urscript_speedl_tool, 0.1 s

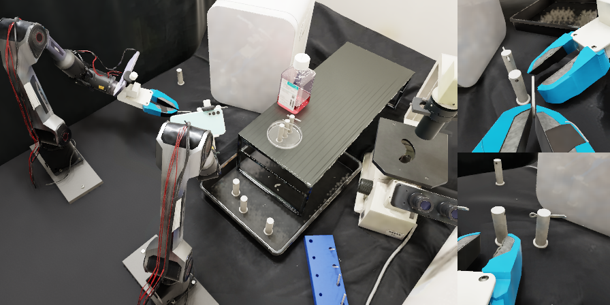R -95 870 809, -10 38 92, 99 -1 11, 33. L -176 832 829, 90 43 -11, -19 15 -97, 2. Camera 904, 0 79 62, 100 0 0

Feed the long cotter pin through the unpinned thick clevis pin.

speedl(in_tool([0.000, 0.002, -0.005, 0.00, 0.00, 0.00]), a=5) # right
rq_move(194) # right
speedl(in_tool([-0.028, -0.020, -0.003, 0.01, -0.01, -0.22]), a=5) # left
rq_move(255) # left
